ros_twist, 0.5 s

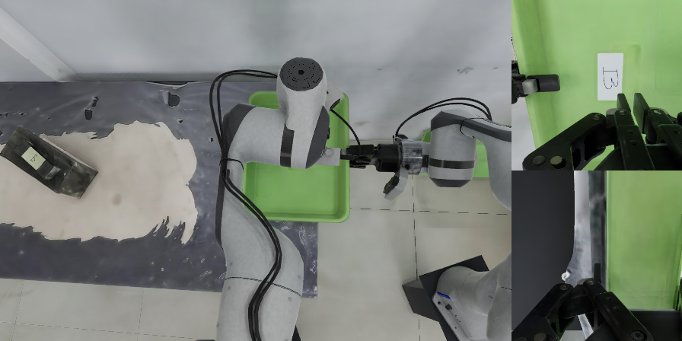R 457 -50 21, 37 93 0, 1 0 100, 56. L 495 28 114, 0 0 -100, 41 91 0, 12. Camera 210 134 999, 28 2 -96, -32 -94 -12

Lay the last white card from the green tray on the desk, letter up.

right_twist: {linear: {x: 0.000, y: 0.000, z: 0.000}, angular: {x: -0.01, y: 0.00, z: -0.01}}
right_gripper: {position: 0.064}
left_twist: {linear: {x: -0.005, y: -0.016, z: -0.108}, angular: {x: 0.00, y: 0.01, z: -0.01}}
left_gripper: {position: 0.052}
